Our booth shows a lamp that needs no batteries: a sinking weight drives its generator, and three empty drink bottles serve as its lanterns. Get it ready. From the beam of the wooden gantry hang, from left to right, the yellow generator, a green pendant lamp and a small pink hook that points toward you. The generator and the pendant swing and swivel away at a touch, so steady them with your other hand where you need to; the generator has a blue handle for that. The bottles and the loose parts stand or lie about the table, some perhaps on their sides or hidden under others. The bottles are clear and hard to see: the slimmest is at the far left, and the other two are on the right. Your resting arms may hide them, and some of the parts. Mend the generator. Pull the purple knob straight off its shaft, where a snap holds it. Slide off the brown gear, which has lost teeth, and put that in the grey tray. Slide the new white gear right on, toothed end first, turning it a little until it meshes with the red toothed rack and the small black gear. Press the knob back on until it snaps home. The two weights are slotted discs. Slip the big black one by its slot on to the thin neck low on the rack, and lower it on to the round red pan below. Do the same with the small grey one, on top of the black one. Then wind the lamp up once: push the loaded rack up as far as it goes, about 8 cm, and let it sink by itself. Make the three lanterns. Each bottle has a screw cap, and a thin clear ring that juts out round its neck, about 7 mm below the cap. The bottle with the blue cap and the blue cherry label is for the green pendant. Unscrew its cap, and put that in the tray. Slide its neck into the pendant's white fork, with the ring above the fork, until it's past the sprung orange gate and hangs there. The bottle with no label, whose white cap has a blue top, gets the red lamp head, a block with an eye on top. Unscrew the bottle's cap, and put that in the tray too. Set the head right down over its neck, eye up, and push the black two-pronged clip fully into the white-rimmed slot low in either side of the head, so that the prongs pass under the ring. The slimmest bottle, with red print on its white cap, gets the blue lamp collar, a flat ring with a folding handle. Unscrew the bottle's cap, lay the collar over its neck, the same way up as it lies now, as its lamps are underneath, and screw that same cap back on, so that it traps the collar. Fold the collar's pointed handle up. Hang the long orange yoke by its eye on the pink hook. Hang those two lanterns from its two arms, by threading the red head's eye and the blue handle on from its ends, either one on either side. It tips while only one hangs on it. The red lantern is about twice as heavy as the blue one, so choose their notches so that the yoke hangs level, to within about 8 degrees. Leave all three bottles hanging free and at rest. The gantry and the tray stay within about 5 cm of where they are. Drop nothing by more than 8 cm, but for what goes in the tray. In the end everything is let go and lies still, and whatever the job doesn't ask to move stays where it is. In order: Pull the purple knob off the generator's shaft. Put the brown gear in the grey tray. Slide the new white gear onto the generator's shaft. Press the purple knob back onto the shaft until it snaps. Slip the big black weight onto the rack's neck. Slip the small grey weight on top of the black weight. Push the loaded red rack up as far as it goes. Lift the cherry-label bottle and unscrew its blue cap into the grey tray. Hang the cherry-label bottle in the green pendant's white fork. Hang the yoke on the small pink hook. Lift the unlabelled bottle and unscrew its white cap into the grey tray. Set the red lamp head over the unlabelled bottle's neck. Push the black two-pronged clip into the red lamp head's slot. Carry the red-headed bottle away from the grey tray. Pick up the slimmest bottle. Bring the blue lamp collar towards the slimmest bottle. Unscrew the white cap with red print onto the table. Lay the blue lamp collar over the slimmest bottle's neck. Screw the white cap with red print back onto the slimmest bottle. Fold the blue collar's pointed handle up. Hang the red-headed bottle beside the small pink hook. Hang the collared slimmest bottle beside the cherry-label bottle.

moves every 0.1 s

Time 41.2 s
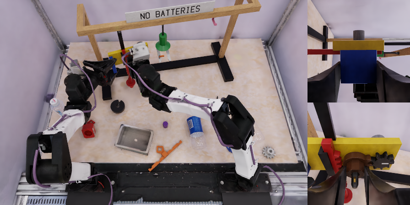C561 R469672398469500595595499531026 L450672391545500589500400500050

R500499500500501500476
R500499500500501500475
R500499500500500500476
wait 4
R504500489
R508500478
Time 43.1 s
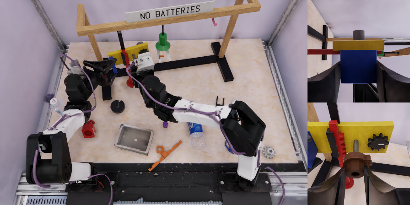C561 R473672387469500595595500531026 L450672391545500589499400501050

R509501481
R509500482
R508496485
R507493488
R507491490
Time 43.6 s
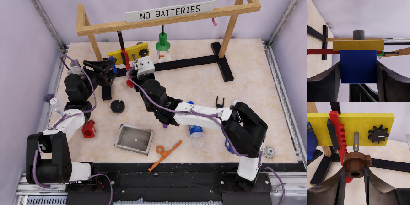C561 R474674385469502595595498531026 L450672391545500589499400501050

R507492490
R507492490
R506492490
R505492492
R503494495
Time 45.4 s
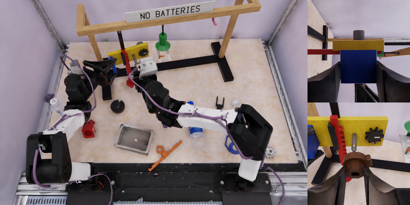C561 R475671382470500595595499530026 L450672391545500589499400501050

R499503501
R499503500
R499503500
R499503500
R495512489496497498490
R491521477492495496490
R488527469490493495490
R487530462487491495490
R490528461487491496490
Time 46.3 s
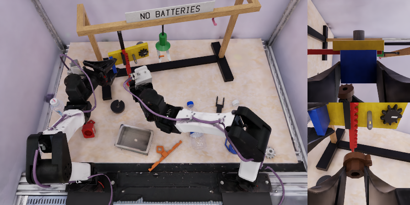C561 R471681374464510593593495537026 L450672391545500589500400501050

R493524463487492497490
R495520461487492498490
R496517460486492498490
R499516461486493498490
R502518460486493498490
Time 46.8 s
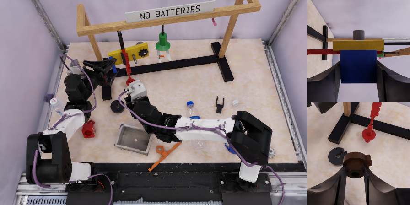C561 R467692360456526586588495547026 L450672391545500589500400501050

R505522459486494497490
R506522460486494496490
R507521460487495496490
R510521460487496496490
R512520461487496496490
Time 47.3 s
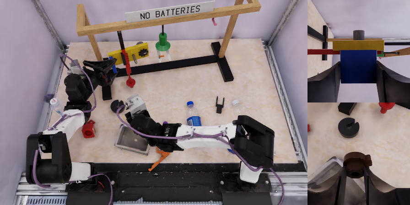C561 R468702348452541578584495554026 L450672391545500589500400501050

R513522462487497496490
R512522464488497496490
R512523467489498497490
R510515476491499498490
R507513484493500500490
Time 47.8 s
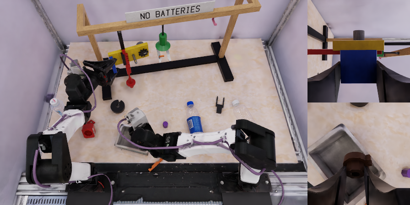C561 R471714334452554569580496560026 L450672391545500589500400501050

R504511490495501501490
R504513492496501501490
R502513492497501502490
R499512494497501502490
R498511495498501502490
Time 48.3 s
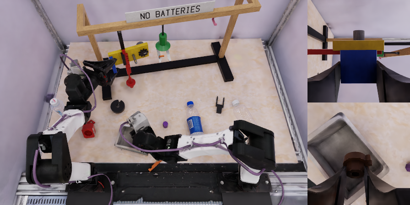C561 R472719332452557567580496560026 L450672391545500589500400501050

R498510495498501502490
R499509495498501502490
R499509495498501502490
R498508496498501502490
R498505496498501502490
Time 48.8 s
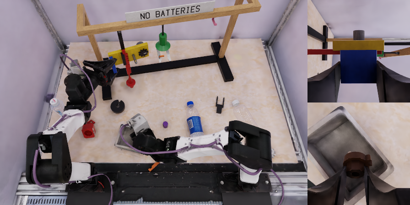C561 R472722331452557566579497561026 L450672391545500589500400501050

R499502497498501502490
R499500497498501502490
R500500498
R500500498
hold
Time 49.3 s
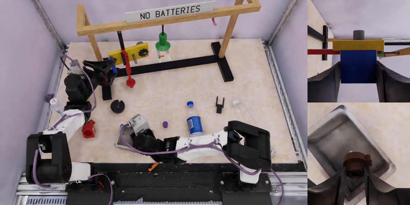C561 R472723331451558566580498561026 L450672391545500589500400501050

hold
hold
hold
hold
hold
R500499500500500500515
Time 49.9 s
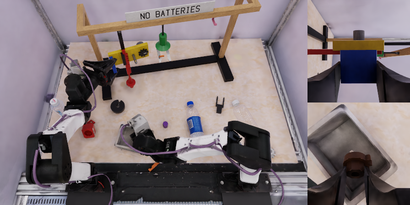C561 R472723331451558566580499560026 L450672391545500589500400501050

R500499500500500500515
R500499500500500500514
hold
hold
hold
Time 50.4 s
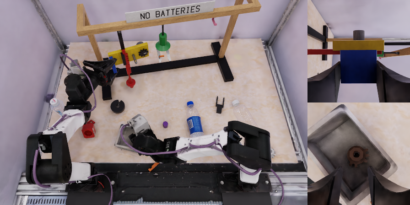C561 R472723331451558566580499560039 L450672391545500589500400501050

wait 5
R510483499499501499507
R519467498498502499507
R532464497497504499505
R540466497496505500500
R546480497494506498500
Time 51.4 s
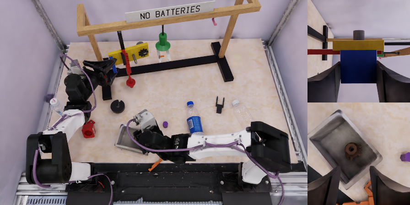C561 R479711329451558565581503558046 L450672391545500589500400501050

R554497496493507494500
R557505495492507492500
R558504497492508492500
R557502498492508493500
R557501498492508493500
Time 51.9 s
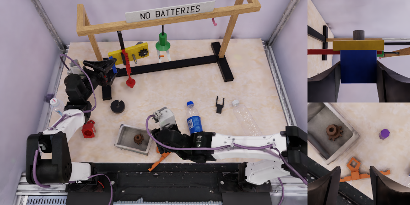C561 R497707326457564564585504552046 L450672391545500589500400501050

R557503497492508493500
R558506496492508492500
R558507495491508492500
R558508495491508492500
R558509495491508492500
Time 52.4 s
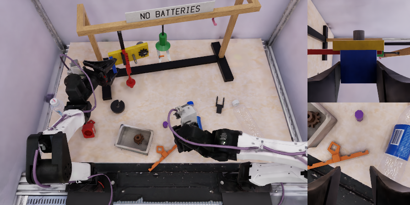C561 R515704325464570562589506544046 L450672391545500589500400501050

R558510494491507492500
R558511493491507491500
R543511493492505492500
R543512493492504492500
R544513492492504491500
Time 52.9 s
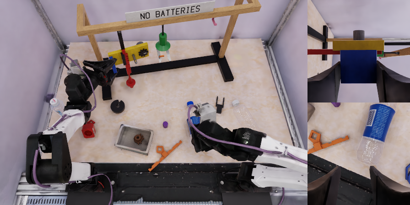C561 R529704323470574560592507538046 L450672391545500589500400501050

R553512493491505491500
R540509493493503492500
R541511492493502492500
R543513490492501491500
R551514490491502490500
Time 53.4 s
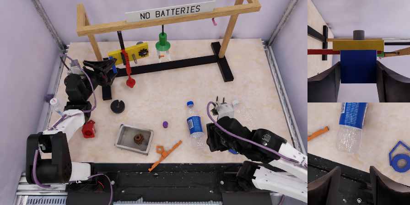C561 R546704322477579558596508527046 L450672391545500589500400501050

R540512491492500491500
R537511489492498492500
R538513488491497492500
R546514488489499492500
R535511489492497494500
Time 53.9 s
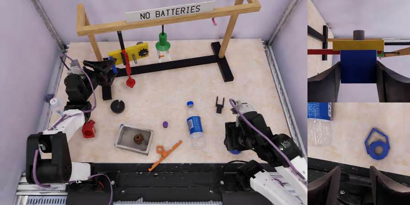C561 R561705321486582556599506516046 L450672391545500589500400501050

R530511487491493494500
R529512486491491496500
R539512487490495496500
R528510489492493497500
R522511490492488499500
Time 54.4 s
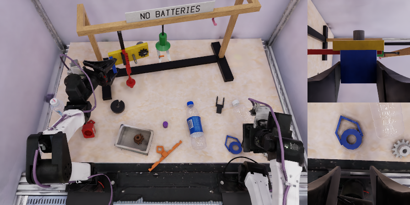C561 R578708318497587550600500505046 L450672391545500589500400501050

R522511492492487500500
R535512492492493500500
R525509494494492500500
R523508496495490500500
R526507497496491500500
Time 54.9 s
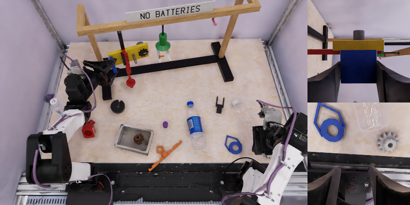C561 R590712314498591541600499505046 L450672391545500589500400501050

R533508497496496500500
R529506499497497500500
R526502503500495499500
R525499505502495498500
R525498504502497498500
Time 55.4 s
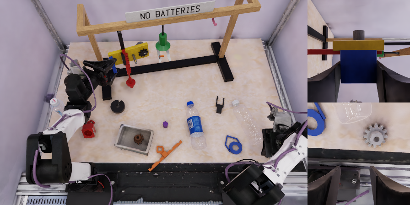C561 R599716312497594534600502503046 L450672391545500589500400501050

R523498505502497498500
R519498505501497499500
R516498504
R515497504502499499500
R514497503
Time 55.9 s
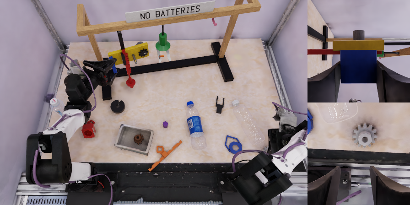C561 R605717312498595532600501503046 L450672391545500589500400501050

R514496503501499498500
R514497503
R511497503
R509497501
R507496501
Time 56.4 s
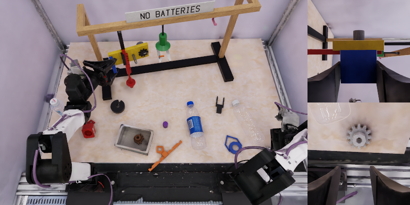C561 R607717312499595533600500503046 L450672391545500589500400501050

R506496501
R505496501
R505496501
R504496501
R501498500
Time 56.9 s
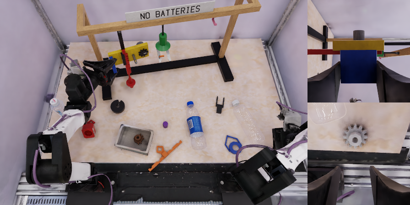C561 R609716312500594533600499504046 L450672391545500589500400501050

hold
R497500500
R497500500
R497500500
R497500500
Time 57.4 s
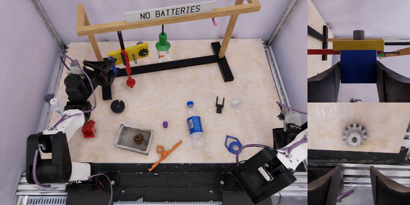C561 R609716312500594533600499505046 L450672391545500589500400501050

R497500501
R498500501
hold
hold
R499515505497501500500
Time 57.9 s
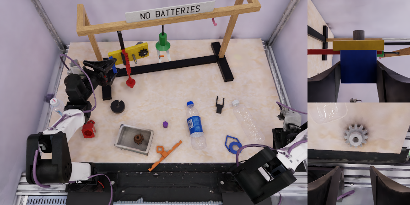C561 R609716312499594533600499505046 L450672391545500589500400501050

R499526509495501500500
R500531509494502500500
R501535505493503499500
R505530503494505497500
R506527503495504496500
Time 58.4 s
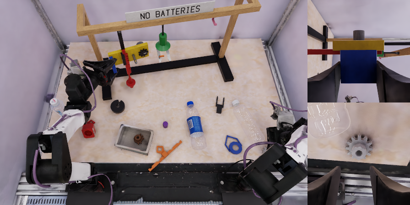C561 R607725316496596529600502506046 L450672391545500589500400501050

R505524502495504497500
R505521501496503497500
R504519500497503497500
R503518499497503497500
R502517498497502497500
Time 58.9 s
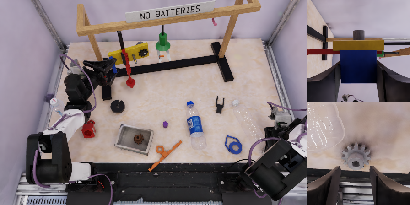C561 R608730318497596527600501505046 L450672391545500589500400501050

R501517498497502498500
R501516497497502498500
R501514497497502498500
R500511496497502498500
R500509495497502498500
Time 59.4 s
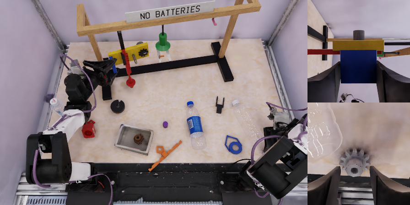C561 R609732319498596527600501505046 L450672391545500589500400501050

R499508494497502498500
R499509494497502499500
R499508494497502499500
R499507495497501499500
R500504497
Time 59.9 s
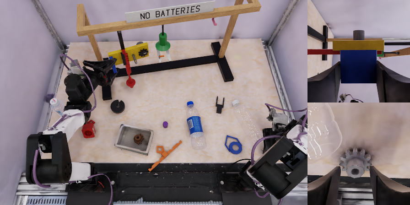C561 R609734318499597525600500503046 L450672391545500589500400501050

R501502498
hold
hold
hold
hold
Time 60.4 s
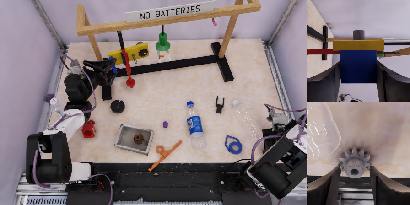C561 R609734317500597525600499503046 L450672391545500589500400501050

R499500500500500500460
R499500500500500500460
R499500500500500500467
R499500500500500500474
R499500500500500500474
R499500500500500500474
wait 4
R498480500501500501490
R496459501
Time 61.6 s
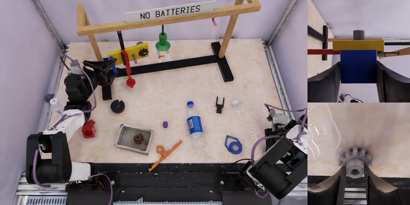C561 R609734317500597524600499503027 L450672391545500589500400501050

R483442508506499501490
R472433516511498501490
R453437519515498504490
R440444519517498509490
R436447521518499511490
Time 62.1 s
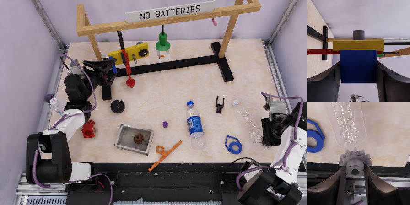C561 R597713324500592539600496509027 L450672391545500589500400501050

R436447524519500511490
R437447526520501511490
R438447527521503511490
R448453525519506509490
R459457527519508507490
